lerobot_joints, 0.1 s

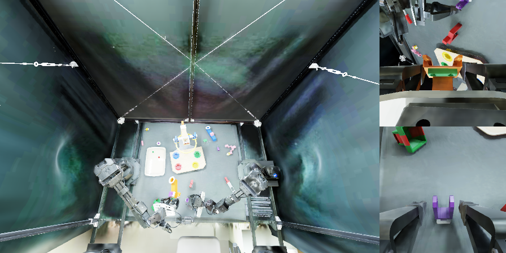R joints 39 28 25 81 -46 -42, -193 3 36, 21 84 -50, 97 -25 -1, 39. L joints -48 11 5 48 79 25, -181 78 207, 50 -55 -67, 9 80 -59, 47. Camera -218 19 1240, 44 -2 -90, 1 -100 2
{"right_j1.pos": 39.3, "right_j2.pos": 27.6, "right_j3.pos": 24.7, "right_j4.pos": 80.8, "right_j5.pos": -45.7, "right_j6.pos": -41.9, "right_grip.pos": 64, "left_j1.pos": -47.9, "left_j2.pos": 11.5, "left_j3.pos": 4.9, "left_j4.pos": 48.2, "left_j5.pos": 79.1, "left_j6.pos": 24.5, "left_grip.pos": 76}

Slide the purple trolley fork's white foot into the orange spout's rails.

{"right_j1.pos": 39.2, "right_j2.pos": 27.7, "right_j3.pos": 24.8, "right_j4.pos": 80.7, "right_j5.pos": -45.7, "right_j6.pos": -41.7, "right_grip.pos": 64, "left_j1.pos": -47.9, "left_j2.pos": 11.5, "left_j3.pos": 4.9, "left_j4.pos": 48.2, "left_j5.pos": 79.1, "left_j6.pos": 24.5, "left_grip.pos": 5}
